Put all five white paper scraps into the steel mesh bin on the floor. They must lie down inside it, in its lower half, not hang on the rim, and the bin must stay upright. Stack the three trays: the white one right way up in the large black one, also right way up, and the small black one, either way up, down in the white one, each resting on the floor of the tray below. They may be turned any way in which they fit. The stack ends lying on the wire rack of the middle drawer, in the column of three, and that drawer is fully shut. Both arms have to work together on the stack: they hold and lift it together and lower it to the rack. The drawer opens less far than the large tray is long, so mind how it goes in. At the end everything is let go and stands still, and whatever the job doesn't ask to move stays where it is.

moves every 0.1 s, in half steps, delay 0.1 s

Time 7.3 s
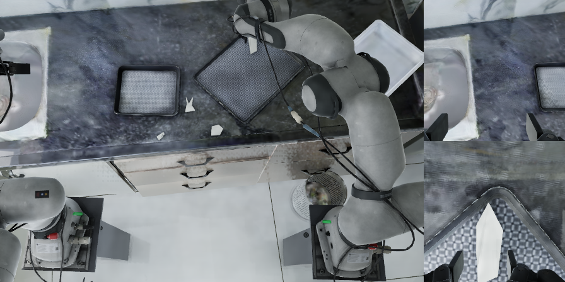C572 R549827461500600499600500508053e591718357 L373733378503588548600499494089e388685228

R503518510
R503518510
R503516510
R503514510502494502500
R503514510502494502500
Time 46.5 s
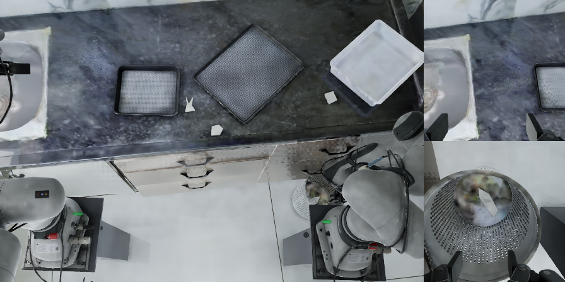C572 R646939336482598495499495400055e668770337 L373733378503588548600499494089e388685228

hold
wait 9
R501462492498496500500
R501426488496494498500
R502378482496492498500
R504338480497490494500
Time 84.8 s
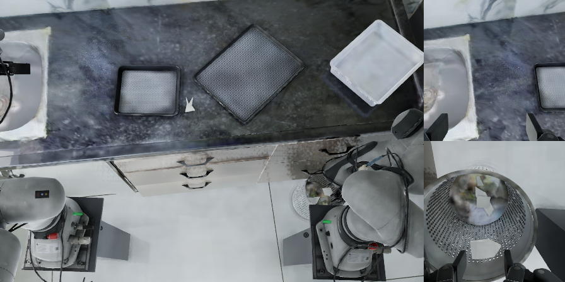C572 R646939335481598491505492400056e667769338 L373733378503588548600499494089e388685228

R497510492500496502513
R497508492
R499506494
R502504496
R504502496
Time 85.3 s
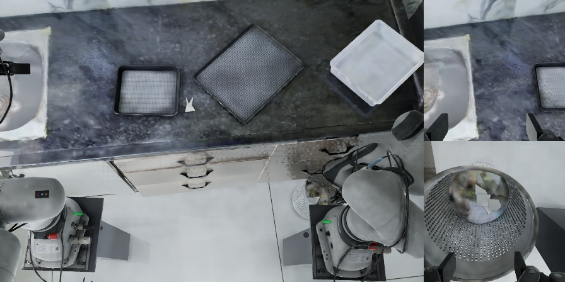C572 R645940335479597491506493400069e667770337 L373733378503588548600499494089e388685228

R504500496
R504498498
hold
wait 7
R513464491502488502500
R524432484504476504500
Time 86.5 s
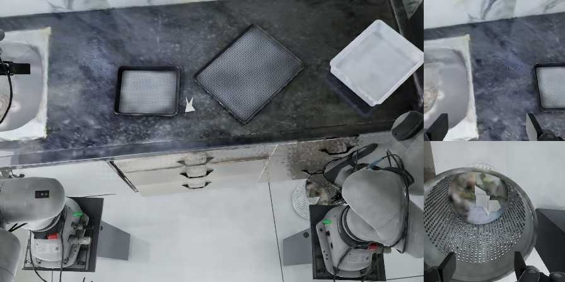C572 R646939334480598491509493401069e669767337 L373733378503588548600499494089e388685228

R539388474505462507500
R548352467507454507500
R548328463509450507500
R529360471507464507500
R523356472507462507500
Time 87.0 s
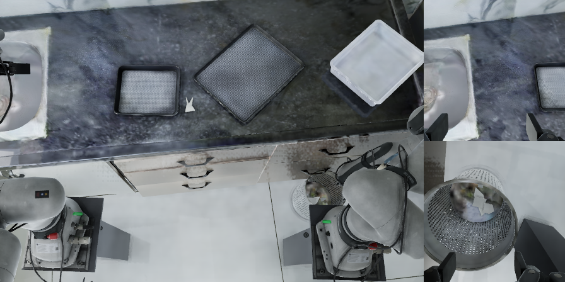C572 R656920330480597489534497406069e674750337 L373733378503588548600499494089e388685228

R517350474508458505500
R519336472508450503500
R521320474508446501500
R512358483506460499500
R507354487506460497500
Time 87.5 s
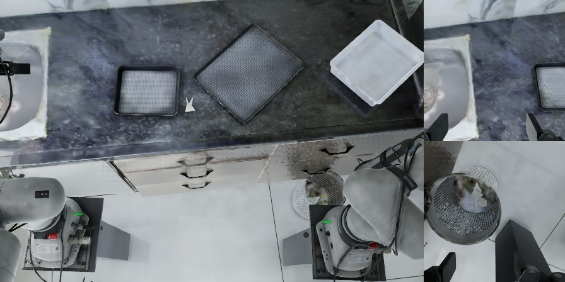C572 R661896325482598487558500419069e674727337 L373733378503588548600499494089e388685228

R499348492505456494500
R495332493505448490500
R483320504503446486500
R481358510503460488500
R468356519503460486500
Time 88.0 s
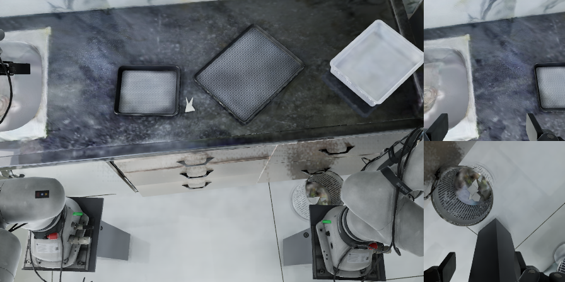C572 R660872325491598484578496438069e659703340 L373733378503588548600499494089e388685228

R451360527501456486500
R440350534500452484500
R421350548499448486500
R408350559499448488500
R427388543501462494500
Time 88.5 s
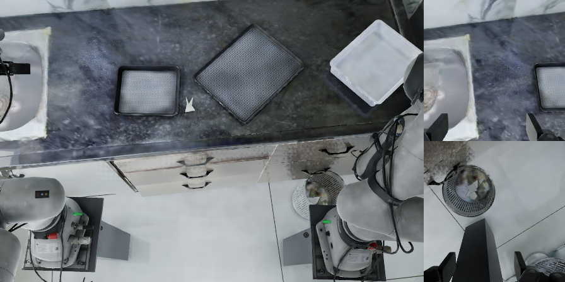C572 R651852332505598481591488461069e636683338 L373733378503588548600499494089e388685228

R423398545502464498500
R421404548500462502500
R421412550500462504500
R418418556501462506500
R418426552501464508500
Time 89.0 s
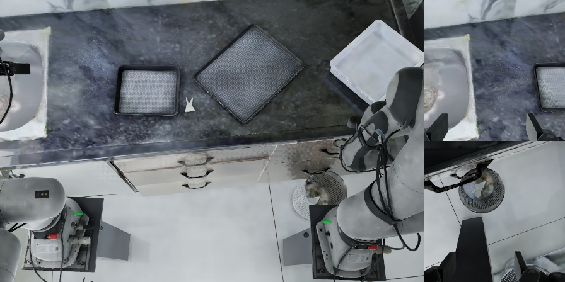C572 R635836342511597481598486486069e619667320 L373733378503588548600499494089e388685228

R419436548501466508500
R419442548501466508500
R417446550501464508500
R416450554501464508500
R414454556499464510500
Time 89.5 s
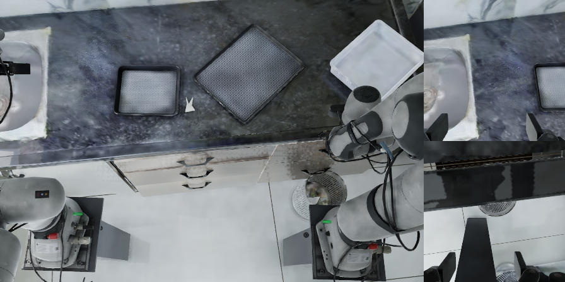C572 R623828349512598482599489505069e616661309 L373733378503588548600499494089e388685228

R414458556499464510500
R412460556499464510500
R410462553499464510500
R408464551499464510500
R406466551499464510500
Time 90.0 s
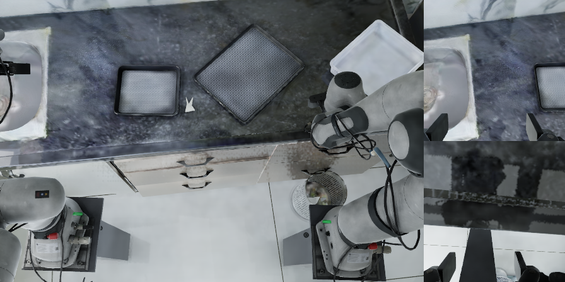C572 R608822358512598484596493526069e613660305 L373733378503588548600499494089e388685228

R405468549499464512500
R403470549499466512505
R403472547499466512505
R401476546499464512500
R399480546499464512500
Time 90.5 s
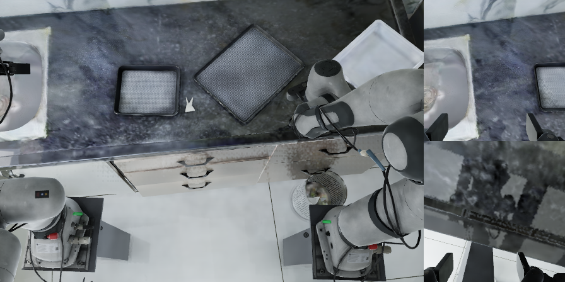C572 R590816367510599487588497547074e609660304 L373733378503588548600499494089e388685228

R397484544499464512500
R395488544499464510500
R393492542499464510500
R391494541497464510500
R390496539497464512500
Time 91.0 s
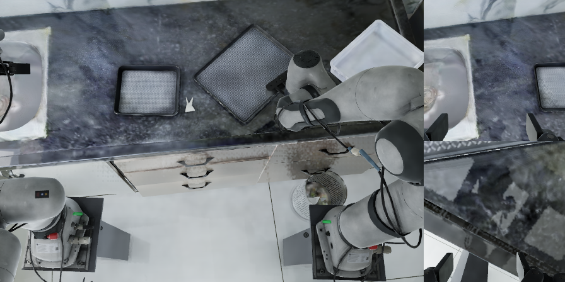C572 R576812373509599490577499563074e605661306 L373733378503588548600499494089e388685228

R390496539497464512500
R388498539497464510500
R388498537497464510500
R386498537497464510500
R386500537497464510500
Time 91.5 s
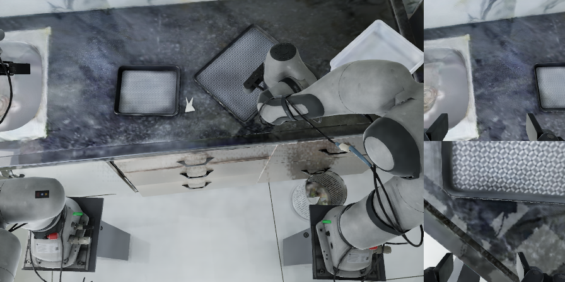C572 R558810378508599492562502578074e601663310 L373733378503588548600499494089e388685228

R386500535499462510500
R386502535499462510500
R386502535499462508500
R386504535499462508500
R386504535499462506500
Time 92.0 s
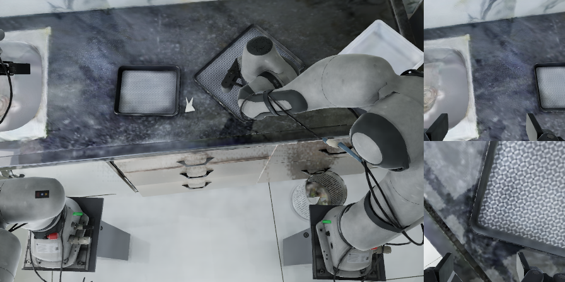C572 R541808383505600494545503589074e595667316 L373733378503588548600499494089e388685228

R386506535499462506500
R384506535499462506500
R384506535499462508500
R382508532501462508500
R382510532501462506500
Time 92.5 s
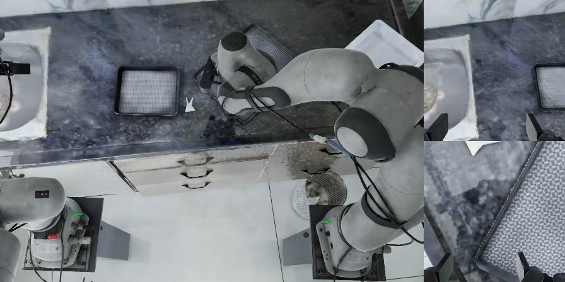C572 R523808388504600496525502597074e589672321 L373733378503588548600499494089e388685228

R382512530501462506500
R382512530499462506500
R407512523499470506500
R415512522499474506500e457544528
R422514520499476506500e461542524
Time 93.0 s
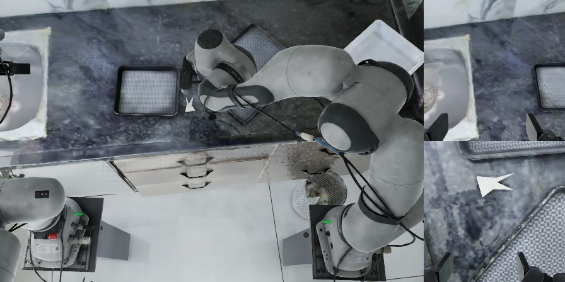C572 R507809392503600499506501600074e583679327 L373733378503588548600499494089e388685228

R426512519500476504500
R434510516500480504500
R442514514500482504500
R450516513500484504500
R454516514500486504500
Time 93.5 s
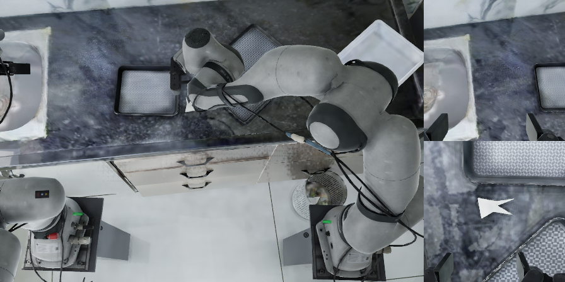C572 R499809394502600499498501600074e579683329 L373733378503588548600499494089e388685228

R459516512500486502500
R459514510500486502500
R459514508500486504500
R457512508500488504500
R463510506500490504500
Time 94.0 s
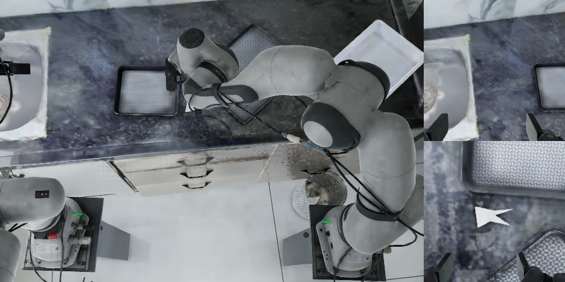C572 R495811395502600500493500600074e577686330 L373733378503588548600499494089e388685228

R469508505500490504500
R474508503500492504500
R478506502500492502500
R478504502500494502500
R478504502500494504500
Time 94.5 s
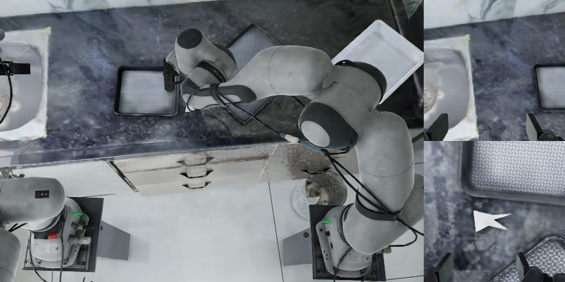C572 R494812396502600500492500600074e576687331 L373733378503588548600499494089e388685228

R480504500500494502500
R486504501
R492504499
hold
hold
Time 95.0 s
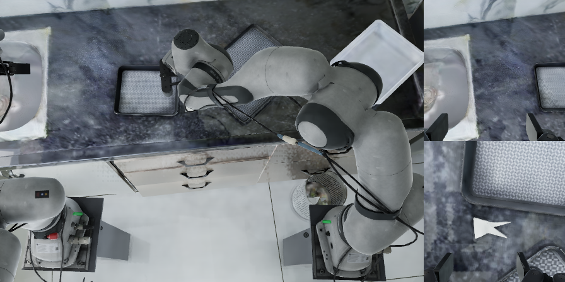C572 R492813396501600500489500599074e575688331 L373733378503588548600499494089e388685228

hold
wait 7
R492520499498498502500
R484542500498494502500
R478564502500492500505
R470580503500492502505
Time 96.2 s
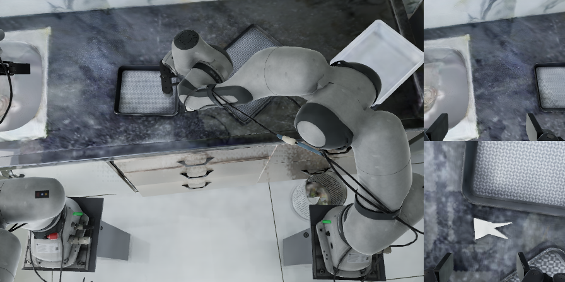C572 R491817394502600498487502599077e574691333 L373733378503588548600499494089e388685228

R471580509502494502500
R475576514504494504500
R480566518506496503500
R484558519506498503500
R484544519506498503500
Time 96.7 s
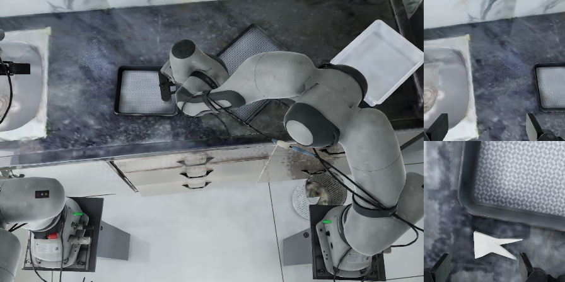C572 R490828394502600497485503599079e570697335 L373733378503588548600499494089e388685228

R484534517506498503500
R484522517508498505500
R486514517508498505500
R488510515508498503500
R490508515506498503500
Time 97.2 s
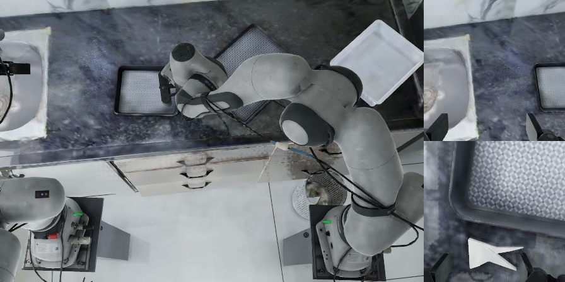C572 R489831394502600497485503599079e569700336 L373733378503588548600499494089e388685228

R491508513506498503500
R491508513506498503500
R491510511
R493508507
R496506504502502500460
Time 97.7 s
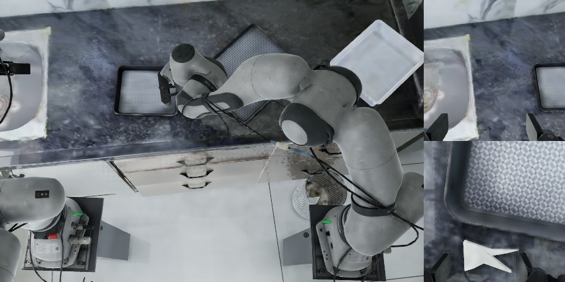C572 R488832396501600499483501599079e569700336 L373733378503588548600499494089e388685228

R498502502500502500460
R498498500500502500460
R500498498500502500460
R503502492498502500460
R505504490498502500460
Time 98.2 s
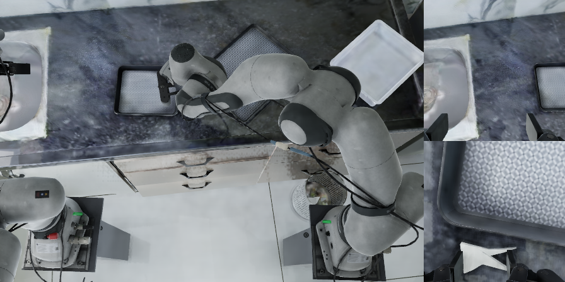C572 R487831397500600500484500599052e569701337 L373733378503588548600499494089e388685228

R505478490498502500460
R505452490498502500460
R505428490
R505406490
R511418487
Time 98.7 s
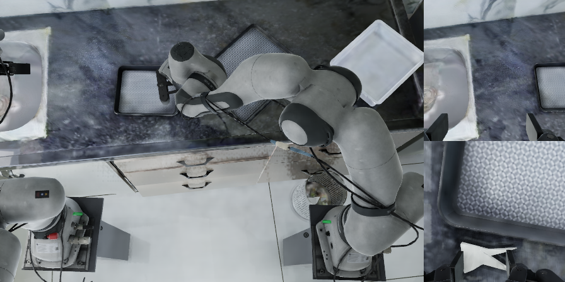C572 R486825398499600502484498599051e569699336 L373733378503588548600499494089e388685228

R516440483
R518466480494500497490
R520482476492502497490
R520488476492502497490
R518486478492502497490
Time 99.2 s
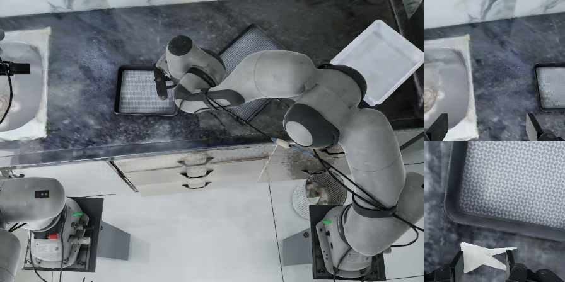C572 R486822398500600502484498599051e571696334 L373733378503588548600499494089e388685228

R516482481494500497490
R511482487
R507488493
R502494496
hold
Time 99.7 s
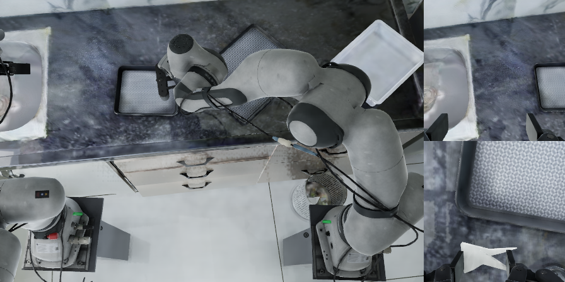C572 R488819396501600500485500599051e572694334 L373733378503588548600499494089e388685228

R500506500
R498506502
R498504504
R495502506
R495502506
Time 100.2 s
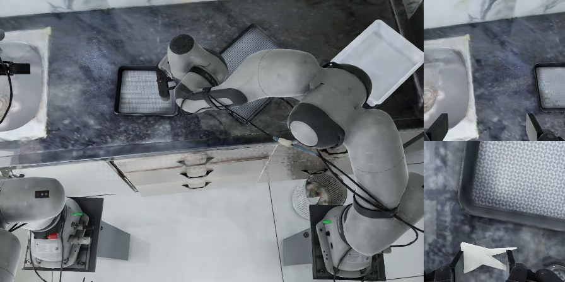C572 R489819395502600499484501599051e572693334 L373733378503588548600499494089e388685228

R495502506
R496502504
R496502504
R514488497500506502490
R533474489498512502490
R560468480498520502490
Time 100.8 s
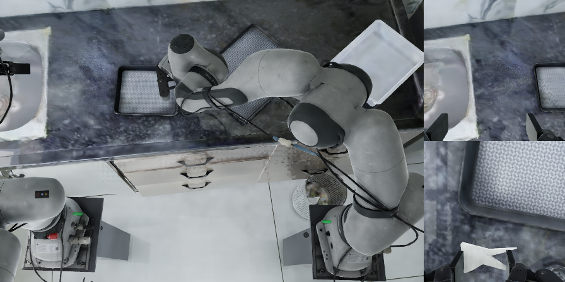C572 R489819395501600499485502599051e573692333 L373733378503588548600499494089e388685228

R582464468496526502490
R595464459498530500490
R601468454498532500490
R602472448498532500490
R604476446498534500490
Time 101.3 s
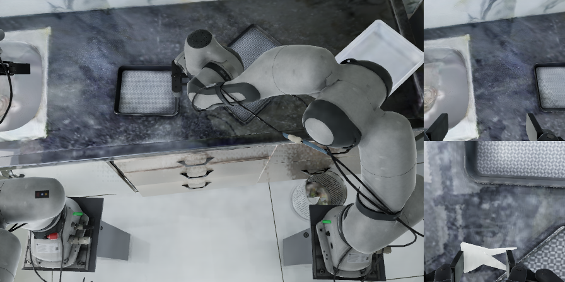C572 R505814391501600493502507600051e581683329 L373733378503588548600499494089e388685228

R602478448500534500490
R601480450500534500490
R601480452500534500490
R599480454500534498490
R601482454500534498490
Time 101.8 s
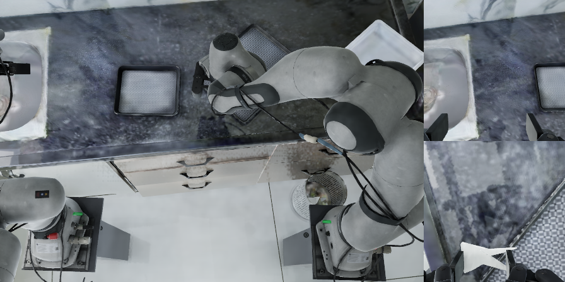C572 R521812384501599489518510598051e588674324 L373733378503588548600499494089e388685228

R601484454500536498490
R599486456500536496490
R601486458500536496490
R600486460500536496490
R599488460502534496490
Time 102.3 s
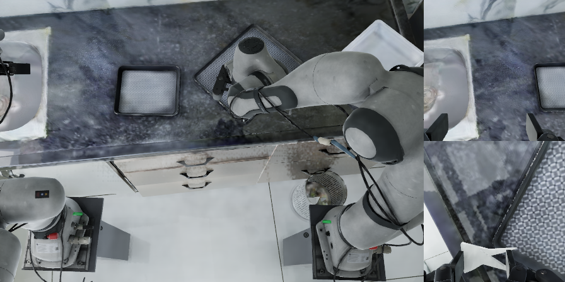C572 R540811376501599484538514591050e596667316 L373733378503588548600499494089e388685228

R600490460503534494490
R601490458503536494490
R597492459503536494490
R597492459501536492490
R597494459501536492490
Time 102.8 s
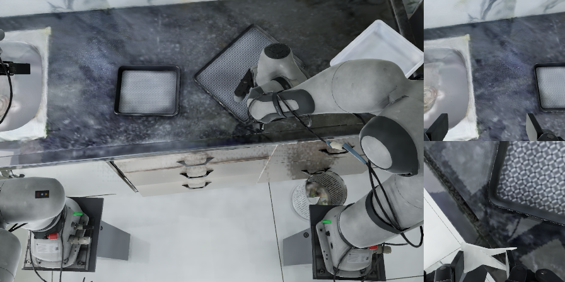C572 R555811369501598481553515583050e601663310 L373733378503588548600499494089e388685228

R594496461501536492490
R595498459501536490490
R595500459501536490490
R593502459501536488490
R593504459503536488490
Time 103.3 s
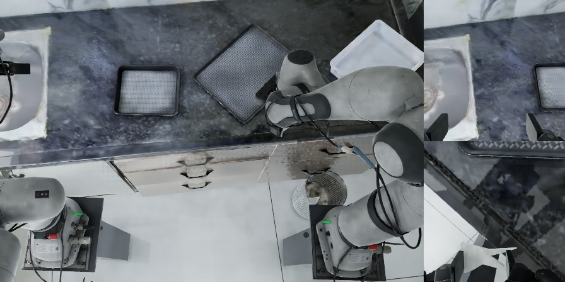C572 R572813362503597477569515571050e606660305 L373733378503588548600499494089e388685228

R592506461503536488490
R594508461503534486490
R596512463504534484490
R596516463504534482490
R594520463506534482490
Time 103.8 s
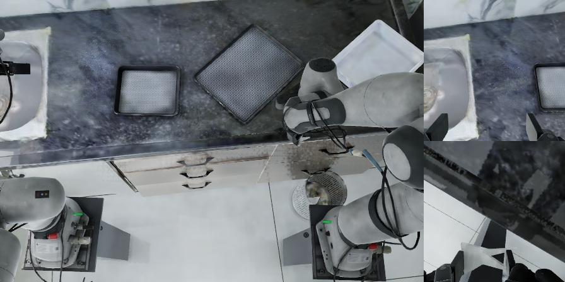C572 R590816353505596473584511553050e610659301 L373733378503588548600499494089e388685228

R592524463506534482490
R592526463506532484490
R590528465506532484490
R588532465506532484490
R586536466508532485490
